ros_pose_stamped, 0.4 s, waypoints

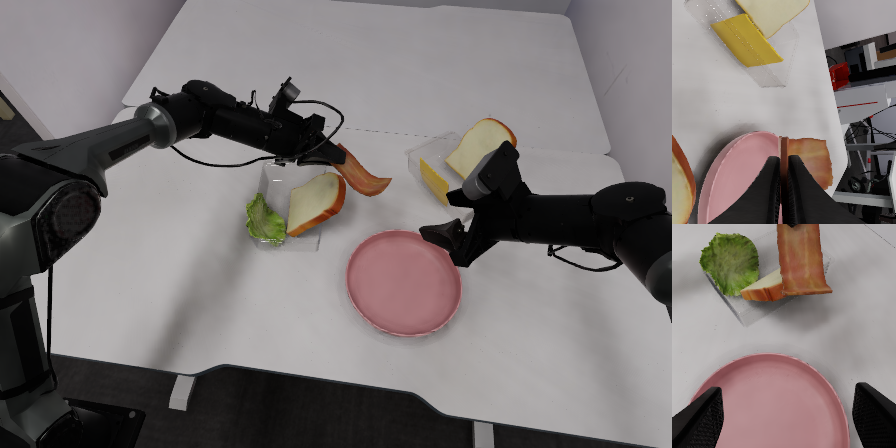R 344 -154 207, 36 68 -63, 87 -49 -4, 71. L 450 16 190, 14 -87 -47, -25 -49 83, 3. Camera 6 -50 674, 54 8 -84, 15 -99 0
right_pose: {position: {x: 0.3435, y: -0.1541, z: 0.2074}, orientation: {x: -0.785, y: -0.447, z: -0.363, w: 0.229}}
right_gripper: {position: 0.0712}
left_pose: {position: {x: 0.4500, y: 0.0156, z: 0.1897}, orientation: {x: 0.855, y: -0.072, z: 0.125, w: 0.498}}
left_gripper: {position: 0.0034}

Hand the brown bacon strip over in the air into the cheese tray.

right_pose: {position: {x: 0.3671, y: -0.1510, z: 0.2029}, orientation: {x: -0.769, y: -0.458, z: -0.378, w: 0.237}}
right_gripper: {position: 0.0703}
left_pose: {position: {x: 0.4431, y: -0.0086, z: 0.1830}, orientation: {x: 0.846, y: -0.073, z: 0.113, w: 0.516}}
left_gripper: {position: 0.0000}
